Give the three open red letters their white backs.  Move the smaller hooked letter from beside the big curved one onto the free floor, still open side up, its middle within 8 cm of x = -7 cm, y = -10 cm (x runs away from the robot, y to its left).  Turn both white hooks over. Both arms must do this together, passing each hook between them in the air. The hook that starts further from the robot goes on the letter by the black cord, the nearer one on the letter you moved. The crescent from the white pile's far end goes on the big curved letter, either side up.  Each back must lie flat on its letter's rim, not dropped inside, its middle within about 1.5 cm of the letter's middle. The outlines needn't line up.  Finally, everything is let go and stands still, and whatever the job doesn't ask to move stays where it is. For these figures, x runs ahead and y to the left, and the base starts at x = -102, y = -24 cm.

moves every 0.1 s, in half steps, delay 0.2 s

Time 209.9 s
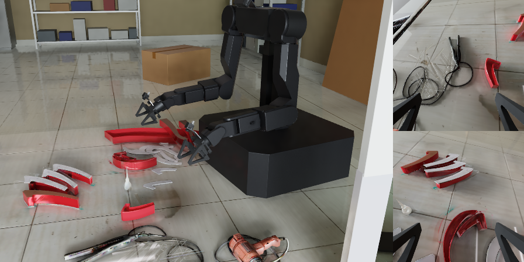C520 R427660718420554475461485591099e532627769 L487659593428554456457516589099e595627639

R497534496e494604513 L497538501e506606487
R497534496e494600513 L497538501e506600487
R498534499e494596513 L497538501e506598487
R498536499e494592513 L497538501e505594489
R497534496e495590511 L500538500e505590489
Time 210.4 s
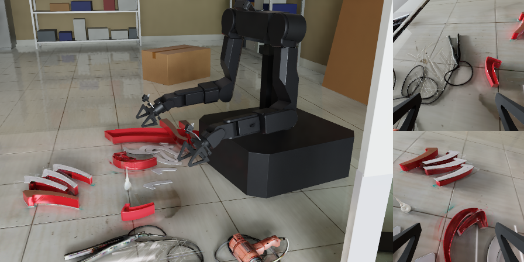C520 R427662718420554475461485591099e532630769 L487660593428554456457516589099e595630639

R498536499e495586511 L500538500e504586491
R498534499e495582511 L500538500e504582491
R497534501e495578511 L500540500e504578491
R497534501e495574511 L501540498e504574491
R497536501e495570511 L501540498e504570491
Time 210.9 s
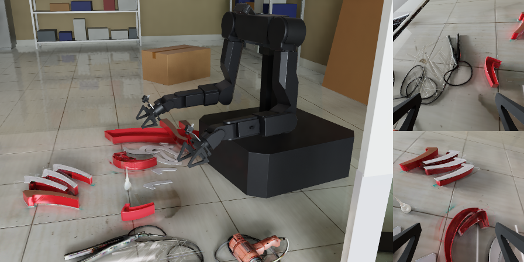C520 R427663717420554475462486591099e532634769 L487661593428554456457515589099e595634639

R497536501e493566510 L501540498e504566491
R498536499e494562508 L501538498e504562491
R498534499e495558506 L501540498e504558491
R496534498e495554506 L501540498e503554493
R498534499e495550506 L501540498e503550493
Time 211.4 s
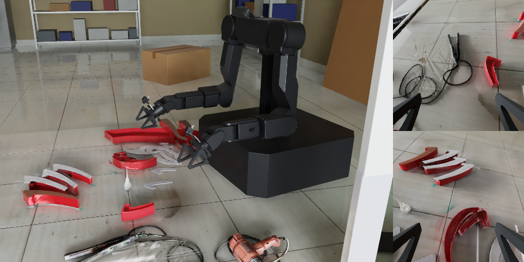C520 R427664718420554475462486591099e532637770 L487662593428553456457515589099e595638639

R498536499e497546505 L501538498e503546495
R498532499e498542504 L501536498e503542495
R498528499e498536504 L501532498e502536496
R498522499e498530504 L501526498e502530496
R498518499e498524504 L501522498e502524496
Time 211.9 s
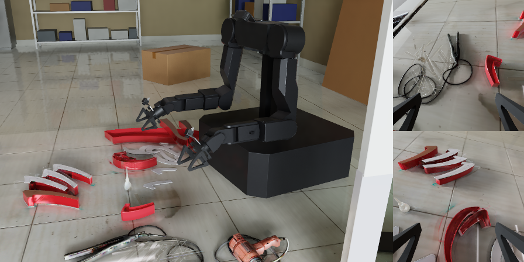C520 R427666718420554475462486591099e532641770 L487665593428553456457515589099e595641638

R498512499e498518504 L501516498e502518496
R500506500 L501510498
L503506499
L503504499
hold
